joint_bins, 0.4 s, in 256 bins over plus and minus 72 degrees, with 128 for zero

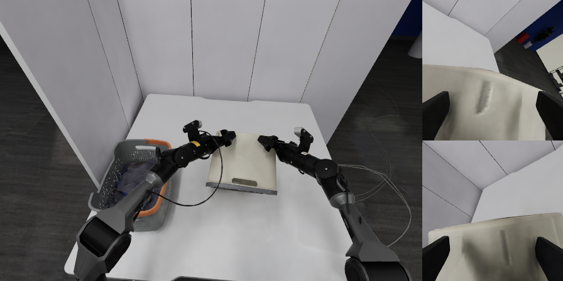R joints 6 96 -87 59 33 -21, 492 -160 374, 76 55 -34, 21 -70 -69, 100. L joints -25 105 -99 -36 21 -10, 493 16 384, 74 -59 -32, -24 -68 69, 100. Camera -66 24 938, 70 3 -71, 8 -100 3

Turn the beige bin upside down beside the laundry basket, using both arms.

129 111 144 117 132 145 254 120 115 143 145 131 102 255
